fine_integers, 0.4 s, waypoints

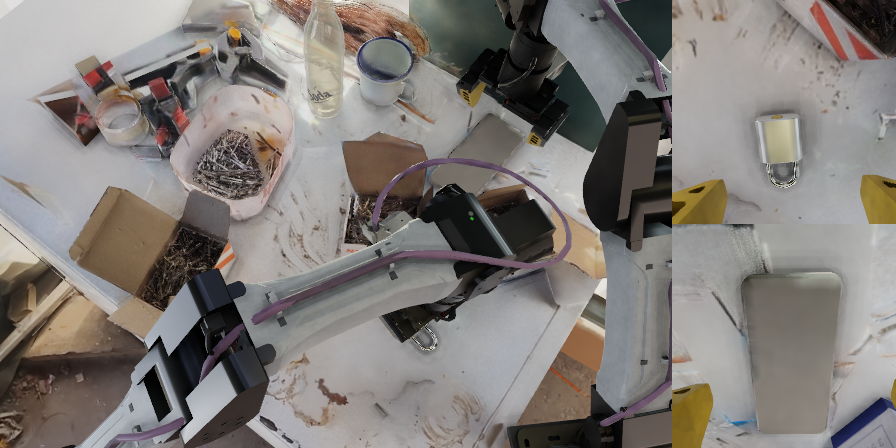R 463 -275 80, 1 -1 -100, -71 -70 0, 94. L 196 -106 91, 17 5 -98, 51 -86 4, 67. Camera -27 22 807, 42 -4 -90, -10 -100 0
46302,-27516,8001,28927,-12161,189,9440,19621,-10598,9107,-30081,-8376,-2742,6686

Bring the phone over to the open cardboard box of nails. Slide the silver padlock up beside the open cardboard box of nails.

46301,-26933,7275,28777,-12560,-239,9440,19096,-10472,7761,-29498,-8765,-2392,6580
